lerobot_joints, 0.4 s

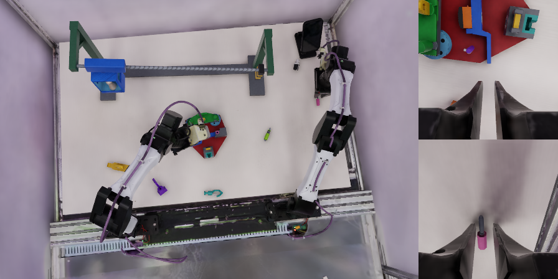R joints -21 144 125 -66 -1 -13, 441 -473 16, 9 -1 -100, -13 -99 -1, 23. L joints -32 95 65 -35 24 41, 281 71 93, 10 -55 -83, -98 -20 1, 13. Camera 40 21 1391, 19 -3 -98, -10 -99 1
{"right_j1.pos": -20.6, "right_j2.pos": 143.7, "right_j3.pos": 125.3, "right_j4.pos": -66.4, "right_j5.pos": -1.0, "right_j6.pos": -13.0, "right_grip.pos": 26, "left_j1.pos": -31.8, "left_j2.pos": 94.8, "left_j3.pos": 64.9, "left_j4.pos": -34.8, "left_j5.pos": 24.1, "left_j6.pos": 40.7, "left_grip.pos": 15}

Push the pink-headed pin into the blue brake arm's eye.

{"right_j1.pos": -20.5, "right_j2.pos": 144.0, "right_j3.pos": 125.5, "right_j4.pos": -66.5, "right_j5.pos": -0.7, "right_j6.pos": -13.0, "right_grip.pos": 22, "left_j1.pos": -31.8, "left_j2.pos": 94.8, "left_j3.pos": 64.9, "left_j4.pos": -34.8, "left_j5.pos": 24.1, "left_j6.pos": 40.7, "left_grip.pos": 14}
